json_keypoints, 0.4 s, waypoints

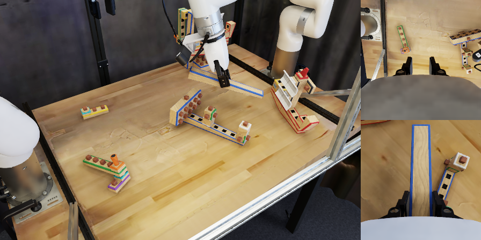R -82 -108 174, -26 -21 -94, -70 72 3, 31. L -1 240 451, 0 0 -100, 11 -99 0, 30. Camera -679 499 700, 63 -45 -64, -58 -82 0
{"right": {"points": [-50.7, -82.6, 287.3, -63.8, -126.4, 173.4, -99.5, -89.8, 174.9]}, "left": {"points": [-0.7, 240.0, 571.5, 2.0, 215.6, 451.4, -3.4, 265.2, 451.6]}}

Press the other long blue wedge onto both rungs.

{"right": {"points": [-56.7, -26.1, 244.2, -101.0, -55.6, 136.2, -108.6, -37.1, 136.2]}, "left": {"points": [-0.5, 240.2, 571.3, 2.2, 215.5, 451.2, -3.4, 265.6, 451.4]}}
